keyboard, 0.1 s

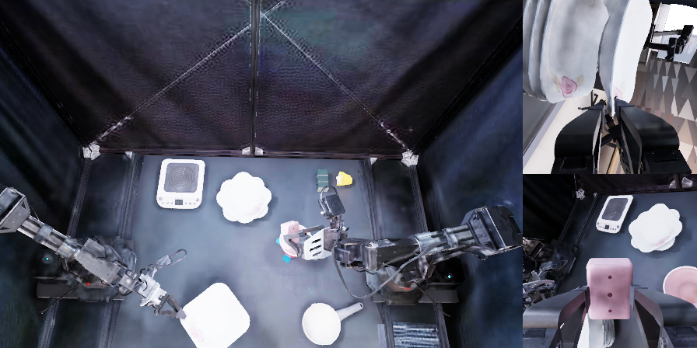R 107 900 260, -66 64 39, 75 54 38, 35. L -177 1077 88, 81 40 -42, 41 -91 -7, 7. Camera 1243, 3 90 43, 100 -3 0

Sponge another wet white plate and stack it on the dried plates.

R> x35 L> f6 s1 j1 x7
